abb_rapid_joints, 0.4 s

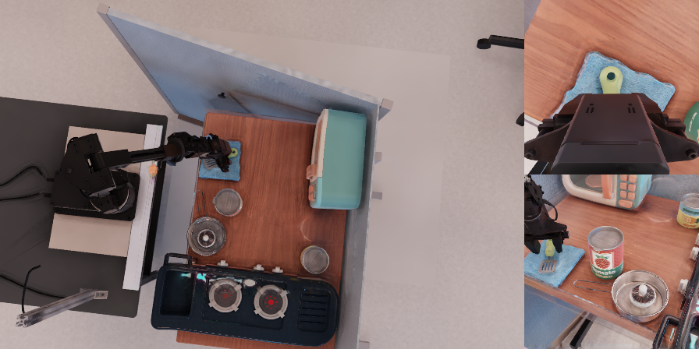R joints 27 8 39 -2 29 0, 256 124 38, 21 8 -98, 46 -89 3, 37. Camera 371 -47 1155, -1 12 -99, 99 10 0
MoveAbsJ [27.1,8.1,39.3,-2.4,28.6,0.2], vmax, fine, tool0;
g_MoveTo 36.8;

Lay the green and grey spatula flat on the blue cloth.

MoveAbsJ [27.2,-6.2,37.7,-2.0,42.0,-0.9], vmax, fine, tool0;
g_MoveTo 51.8;
